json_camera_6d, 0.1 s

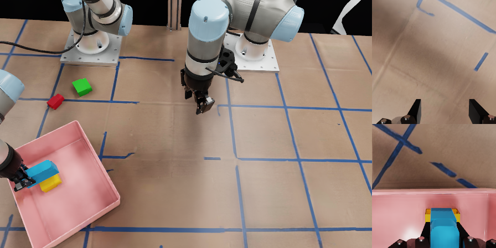R -466 159 709, -7 50 87, -56 -74 38, 31. L 25 -61 739, -7 49 87, 52 76 -39, 60. Camera 825, 7 -49 -87
{"right": {"position": [-0.466, 0.159, 0.709], "rotation": [-0.825, 0.459, -0.330, -0.561, -0.737, 0.377], "gripper": 0.031}, "left": {"position": [0.025, -0.061, 0.739], "rotation": [0.853, -0.422, 0.307, 0.517, 0.762, -0.390], "gripper": 0.060}}

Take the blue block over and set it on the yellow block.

{"right": {"position": [-0.472, 0.171, 0.732], "rotation": [-0.825, 0.462, -0.326, -0.561, -0.739, 0.373], "gripper": 0.000}, "left": {"position": [0.025, -0.061, 0.739], "rotation": [0.853, -0.422, 0.306, 0.517, 0.761, -0.391], "gripper": 0.060}}
